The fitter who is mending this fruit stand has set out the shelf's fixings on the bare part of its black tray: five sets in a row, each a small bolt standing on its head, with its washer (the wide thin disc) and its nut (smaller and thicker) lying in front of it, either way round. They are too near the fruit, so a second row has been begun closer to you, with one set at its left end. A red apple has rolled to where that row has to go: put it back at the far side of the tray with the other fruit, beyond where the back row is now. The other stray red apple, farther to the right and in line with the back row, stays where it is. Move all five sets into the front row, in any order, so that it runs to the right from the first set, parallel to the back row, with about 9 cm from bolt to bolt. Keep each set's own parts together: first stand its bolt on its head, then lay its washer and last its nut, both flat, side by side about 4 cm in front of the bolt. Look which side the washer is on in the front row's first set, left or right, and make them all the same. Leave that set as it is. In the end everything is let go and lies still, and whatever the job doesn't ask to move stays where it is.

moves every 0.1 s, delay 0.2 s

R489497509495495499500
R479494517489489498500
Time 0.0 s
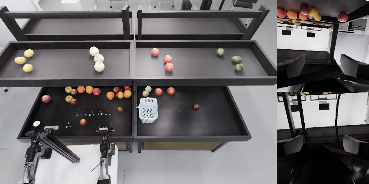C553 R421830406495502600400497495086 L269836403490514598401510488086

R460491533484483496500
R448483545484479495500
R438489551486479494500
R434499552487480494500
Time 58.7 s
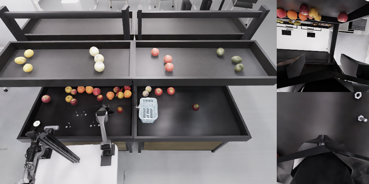C553 R411894454501600498401500483003 L269836403490514598401510488086

R503522481
R501518490
R501514492
R501512491497501500498
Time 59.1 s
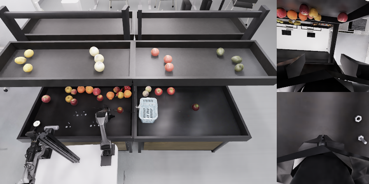C553 R413897446501600500401501484003 L269836403490514598401510488086

R501511490496501500498
R501511490496501500498
R501511490496501500498
R500509492497501500498
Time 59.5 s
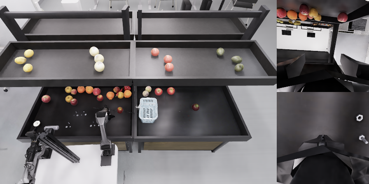C553 R413898446500600501401501484003 L269836403490514598401510488086

R500505495
R500502498
hold
hold
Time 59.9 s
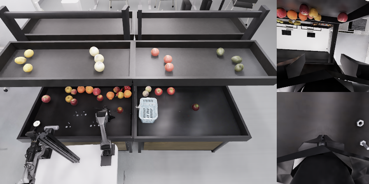C553 R413900444501600499401500484003 L269836403490514598401510488086

R500500499499500500531
R500500499499500500531
R500488505500500500521
R500475512
R500476533
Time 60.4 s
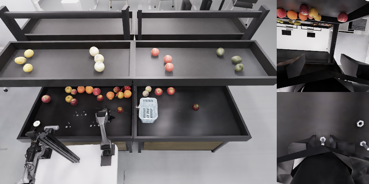C553 R413900444501600498401500485031 L269836403490514598401510488086

R499480552501501500500
R499490554
R500498546
R500501532498501500500
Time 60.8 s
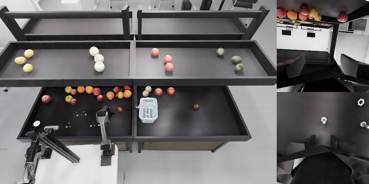C553 R412895456500600500401500485032 L269836403490514598401510488086

R501500524
R501496513
R500493507
R500490504
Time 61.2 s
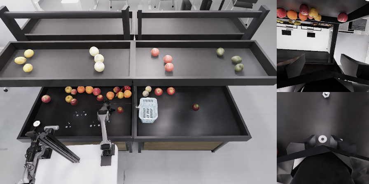C553 R412898466500600498401500486032 L269836403490514598401510488086

R500490504
R500490504
R500490504
R500491504
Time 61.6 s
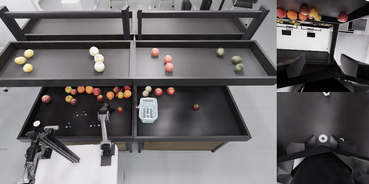C553 R412899467500600497401500486032 L269836403490514598401510488086

R500492503
R500493503
R500495502
R500498501
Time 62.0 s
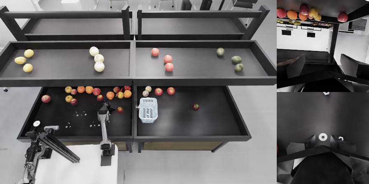C553 R412897467500600497401500486032 L269836403490514598401510488086

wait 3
R500509500
R500518501
R500522501
R500524500
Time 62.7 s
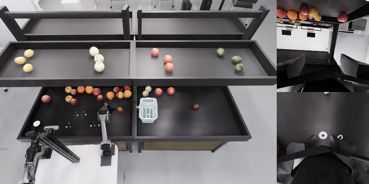C553 R412897467500600498401500486032 L269836403490514598401510488086

R500517501
R500510501
R500507501
R500506501
